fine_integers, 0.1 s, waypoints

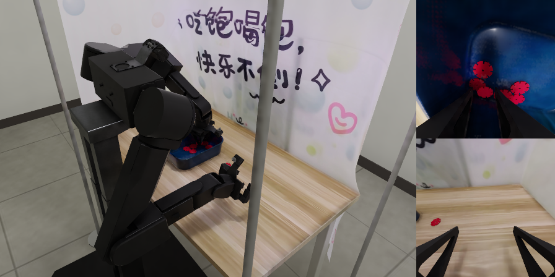R 290 -217 91, 93 3 -37, 2 -100 -3, 99. L 362 149 25, 6 7 -100, -96 -26 -7, 39. Camera -340 -858 877, 49 67 -56, 81 -59 0
29001,-21746,9149,-25752,-85,-17377,9917,36199,14929,2504,-24224,18613,-58,3917

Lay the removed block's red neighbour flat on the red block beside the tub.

28970,-21694,9127,-25758,-45,-17429,9917,36066,15453,2187,-24221,18444,-39,3920
